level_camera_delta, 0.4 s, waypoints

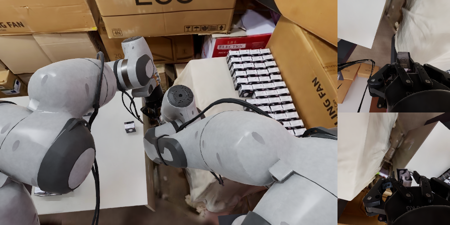R 0 847 344, -9 99 15, -83 1 -55, 57. L -24 852 381, 27 86 -42, 84 0 55, 32. Camera 1136, 0 90 43, 100 0 0

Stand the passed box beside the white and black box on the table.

R550480500500518501499 L430510550500484500468
